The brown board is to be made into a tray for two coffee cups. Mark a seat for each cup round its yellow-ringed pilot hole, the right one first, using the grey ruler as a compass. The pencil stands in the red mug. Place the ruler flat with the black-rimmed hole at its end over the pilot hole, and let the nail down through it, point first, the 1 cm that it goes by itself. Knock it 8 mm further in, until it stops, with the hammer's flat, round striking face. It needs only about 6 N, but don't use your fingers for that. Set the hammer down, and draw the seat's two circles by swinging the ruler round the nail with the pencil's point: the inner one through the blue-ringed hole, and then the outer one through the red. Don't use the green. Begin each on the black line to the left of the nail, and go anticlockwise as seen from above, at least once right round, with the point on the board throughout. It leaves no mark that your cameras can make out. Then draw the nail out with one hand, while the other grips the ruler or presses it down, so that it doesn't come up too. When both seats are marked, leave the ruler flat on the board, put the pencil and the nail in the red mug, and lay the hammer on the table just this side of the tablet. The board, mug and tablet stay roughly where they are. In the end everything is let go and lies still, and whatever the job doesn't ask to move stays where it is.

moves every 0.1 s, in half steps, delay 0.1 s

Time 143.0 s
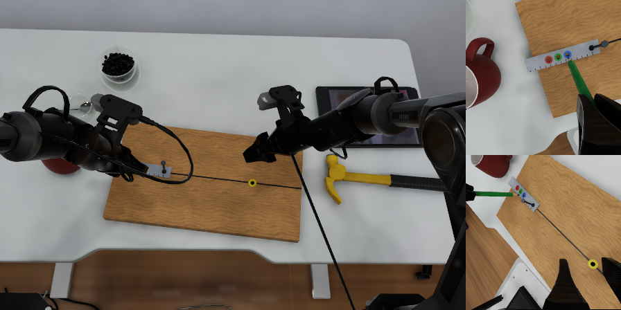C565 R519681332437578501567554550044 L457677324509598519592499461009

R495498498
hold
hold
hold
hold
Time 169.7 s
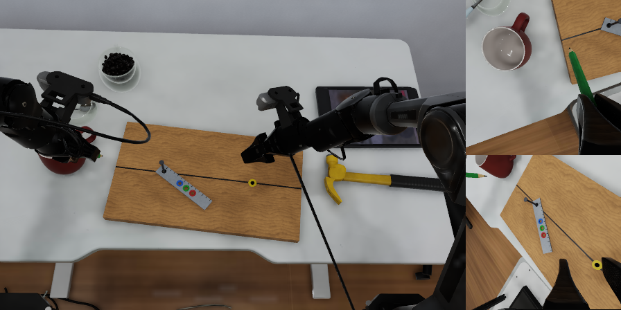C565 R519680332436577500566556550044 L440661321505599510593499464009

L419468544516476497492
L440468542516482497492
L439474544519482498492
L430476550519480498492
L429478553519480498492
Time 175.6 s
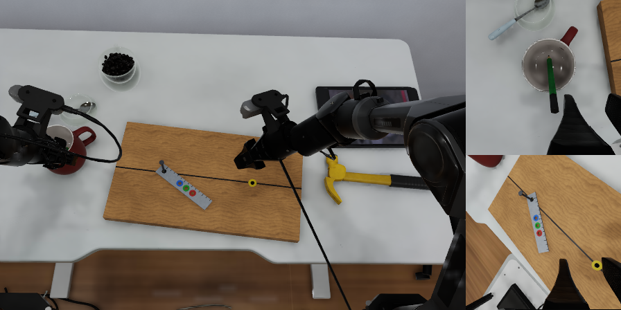C565 R515683329449586503571540558044 L428676329502593536594510468035

R483520486530492465500 L586526493524542500500
R490512493524496476500 L566526491514530498500
R489510496527496482500 L567530488512526493500
R488512497530494483500 L571536486511526491500
R488510499528496483500 L567536484510526489500
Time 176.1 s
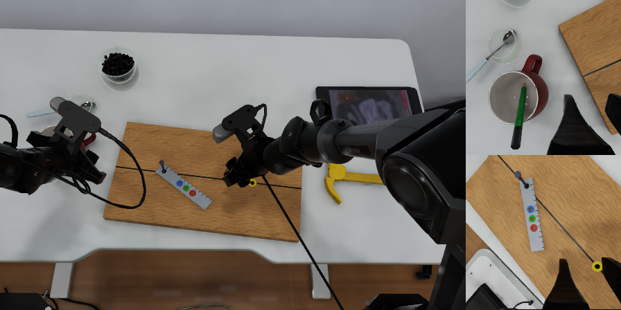C565 R511688325465592515572516567044 L442680329513587548585515449035

R482510495529494487500 L573540483509526485500
R479514492531492491500 L577542481507526482500
R480516494532492493500 L575542482505524481500
R474520490532492499500 L575544482503522477500
R468520488533492505500 L578548483502520475500
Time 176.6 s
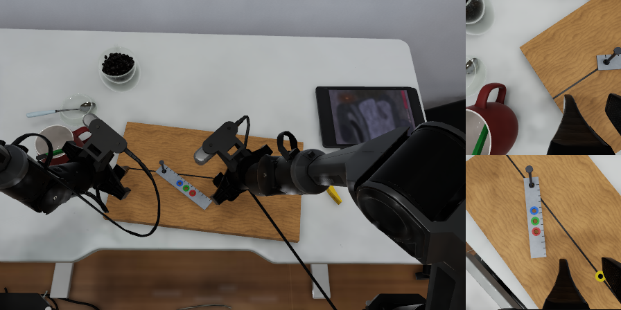C565 R506691323470590531568497573044 L456688327530582549577509437035

R472514491527492508500 L565538489502514479500
R464514487525490517500 L560536502501512482500
R455516483522490525500 L556540513500508485500
R466512487517492523500 L541532508500506489500
R464512483511492526500 L534528509499504494500
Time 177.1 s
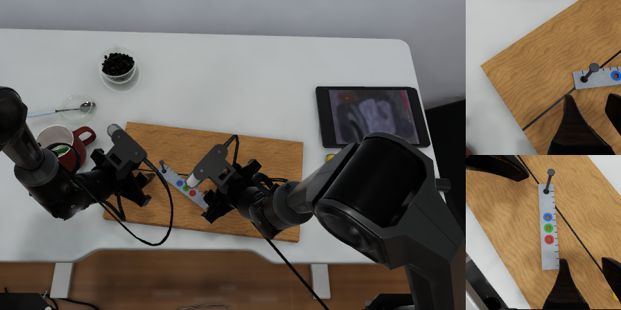C565 R499696320460581543564491577044 L467696329543577547573501432035

R465516480506492528500 L529526511
R471514484504494524500 L526524510
R478516486502494519500 L518522507
R483516490500496515500 L513520501
R487518490499498513500 L511520500
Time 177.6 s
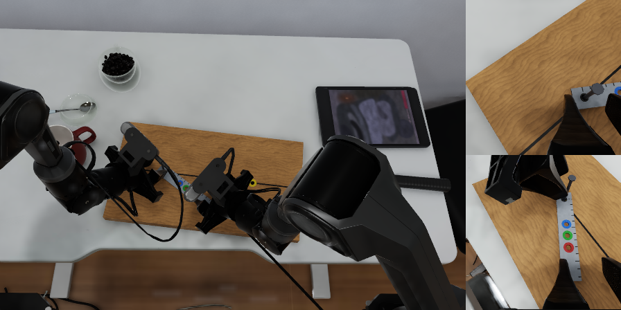C565 R495700317449575543562496578044 L471699332545575548572501430035

R488512492500498511500 L507518497
R488508497501498508500 L505518496
R488508499501498508500 L503518492
R490508502501498506500 L503518492
R490504502502498505500 L502516490
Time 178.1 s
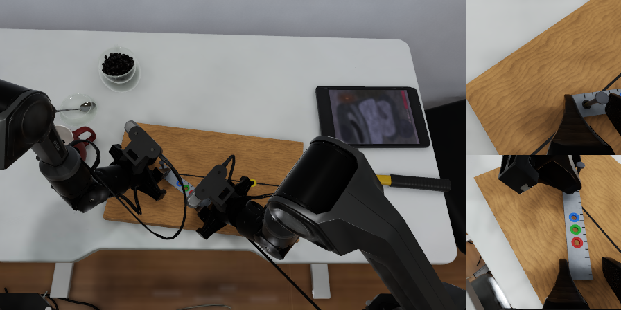C565 R495704316448574542562499579044 L472700333546575548572501430035

R489502500502498505500 L500514491
R490500502502500505500 L500512491
R490496502502500505500 L500512491
R492496501 L500512489
R492496501 L500510491
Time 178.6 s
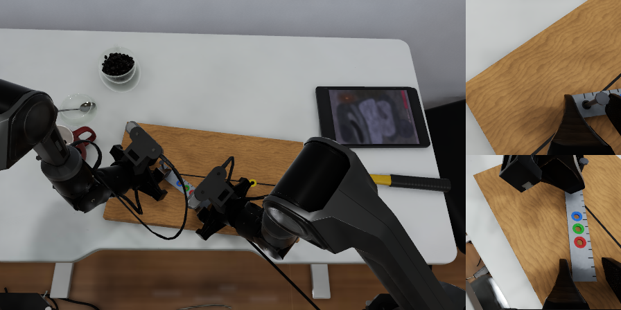C565 R495705316447574542561499579044 L473700333545576547572501430035

R494496501 L499506494
R494496501 L498504496
R495496502
R496496502
R496496502
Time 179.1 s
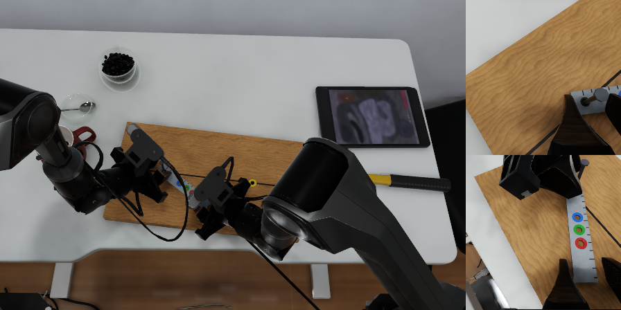C565 R494705316446573543562499579044 L473701332545576547572500430035

hold
hold
hold
R498500501 L500500500
L503500501
R498502501
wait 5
R499502498500500500460 L501500502500500500465
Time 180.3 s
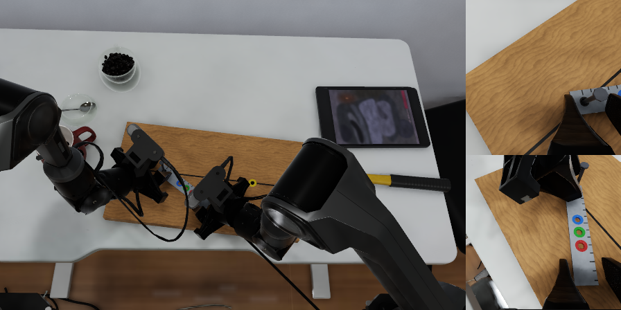C565 R494705316446572543562499579044 L473702332545577546572500430035

R500500500500500500460 L501500502500500500465
R500500500500500500471 L501500502500500500480
R500500500500500500476
R500500500500500500476
R500500500500500500476
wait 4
L499498503
L499496503
L499488503
L500482500
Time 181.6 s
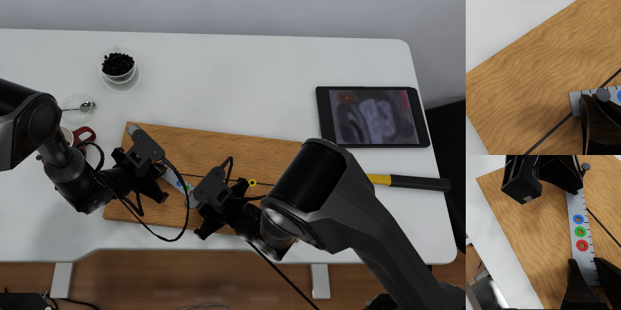C565 R493705316446572543562500579025 L473702332545577546572500430003

L500472500
L500464500
L500452500
L499444498
L496432500503500501498
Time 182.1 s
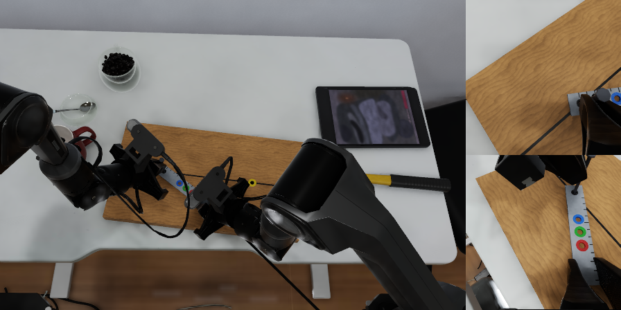C565 R493705316446572543562500579025 L473696333544577546573500431003

L492426497
L471434498501498513498
L452444499500496520498
L430460505497492528498
L416472507495488533498
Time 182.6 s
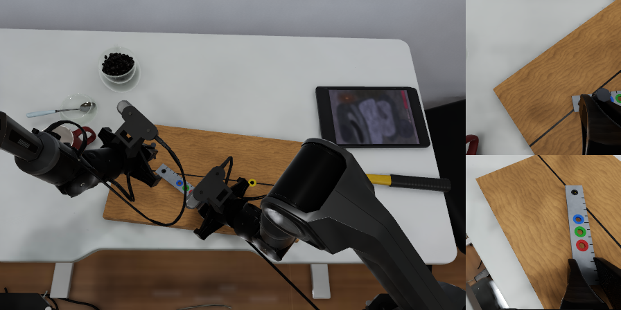C565 R493705316446572543562500579025 L469684335537579548574506433003

L422482506495490528498
L423484510493488525498
L422480517492486521498
L421478519492486521498
L419478518490486517498
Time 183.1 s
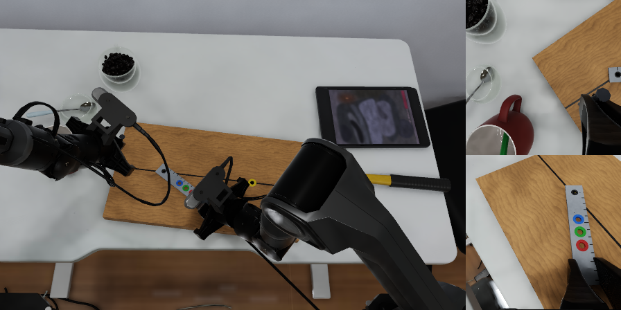C565 R493705316446572543562500579025 L452681337517588545578516439003

L416480517487484515498
L416480517486484513498
L416478517486484508498
L418478517486484504498
L426480515487484501498
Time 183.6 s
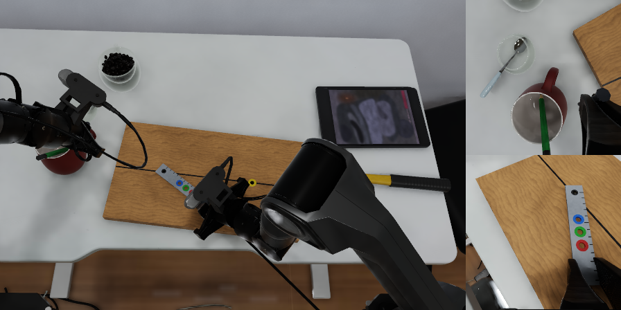C565 R493705316446572543562500579025 L435679341503593537583517448003

L448484510491490500498
L458486508493492499498
L463488505493494499498
L465488505492494497498
L469490503495496498498
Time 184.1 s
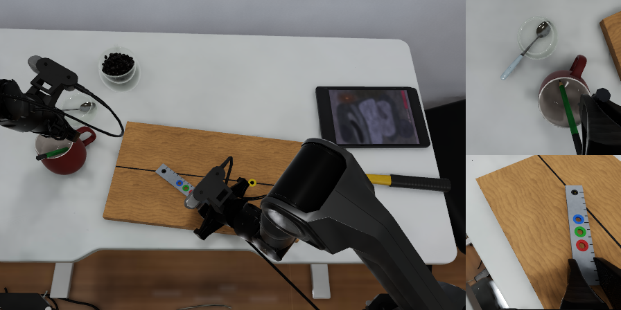C565 R493705316446572543562500579025 L423676344501595530589513455003

L475494502495496498498
L480496500
L482498499495498498498
L482500499
L482500499495498498498
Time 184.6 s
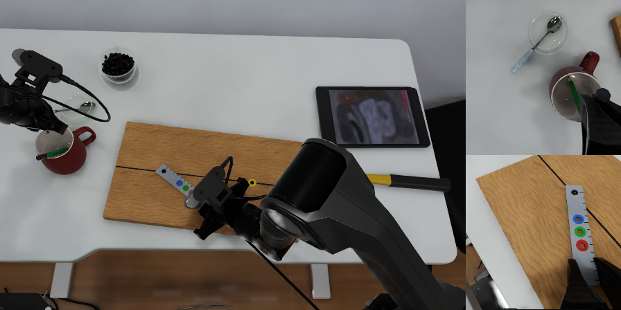C565 R493705316446572543562500579025 L419674345502596528590510458003

L485500500
L490500498
L497502497
L500502496
L500502496
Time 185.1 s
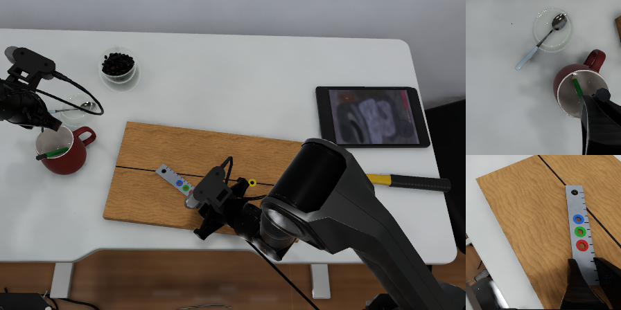C565 R493705316446572543562500579025 L417674346502596526591509459003

L500502496
L500502496
L500502496
L501502497
L499502498
L499502498
L499502498
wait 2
R500500500500500500521
R500500500500500500521
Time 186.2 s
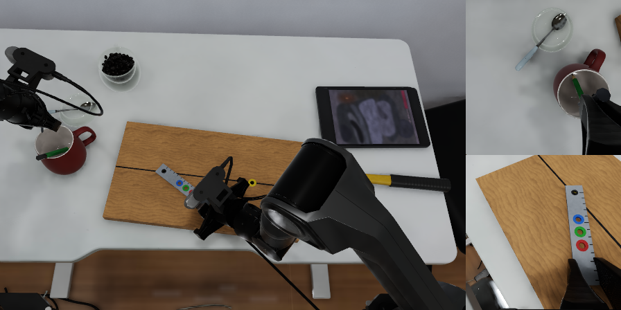C565 R493705316446572543562500579026 L417674345502597526590509458003

R500500500500500500517
hold
hold
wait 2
R502494499 L502508499
R503488497 L502516499
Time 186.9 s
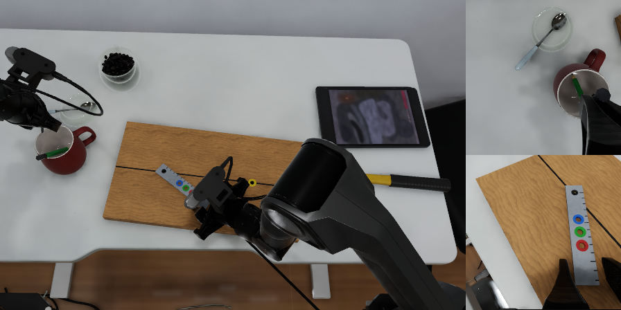C565 R493705316446572543562500579044 L417674345502597526590509458003

R508472494 L500534500
R513458490 L498546505
R519444487 L499556507
R518442486 L497556508
R516456486 L497542508
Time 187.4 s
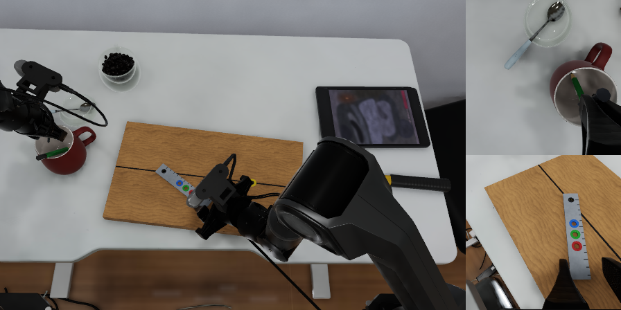C565 R495698315445572543561500579044 L417683344503597524590507458003

R515464489 L496534511
R515470489 L496530511
R514470492 L498528510
R512478493 L497518508
R511486495 L497514508
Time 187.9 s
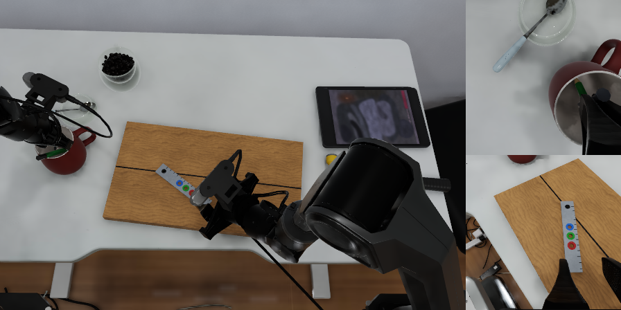C565 R497690313445572543561500579044 L417692344504597524590507458003

R509490496 L497514508
R509492496 L496516506
R507490497 L494514507
R508494499 L494512507
R506496499 L494510507
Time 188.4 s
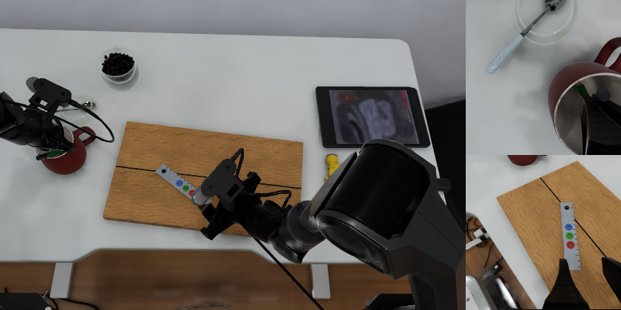C565 R497688313445572543561500579044 L417695344504597524590507458003

R506498499 L497506508
R506500499 L497502508
R506500499 L497498508
R506500499 L495498509
R506500499 L495498509
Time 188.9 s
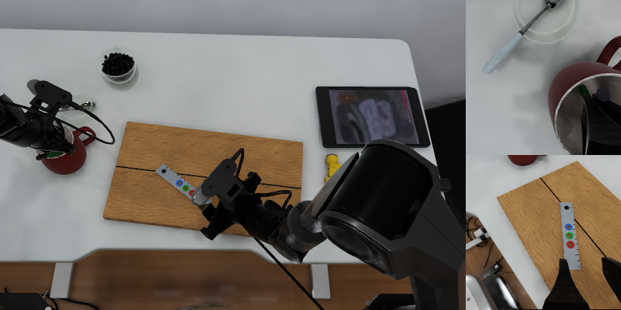C565 R497688312445572543561500579044 L417696344504597524590507458003

L497496508
L497496508
L498498505
L499498503
hold
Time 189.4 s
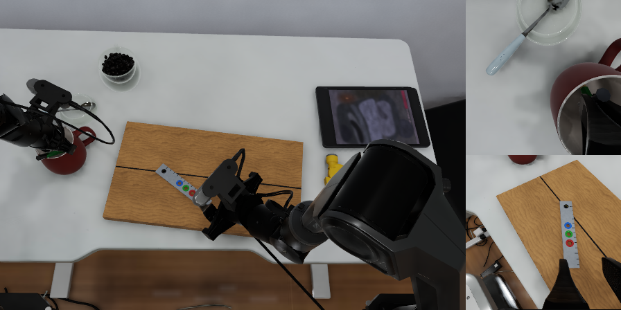C565 R498688312445572543561500579044 L417696345503597526590508458003

hold
hold
L498498501499498498514
L500498500499498498513
L500500500500500500509
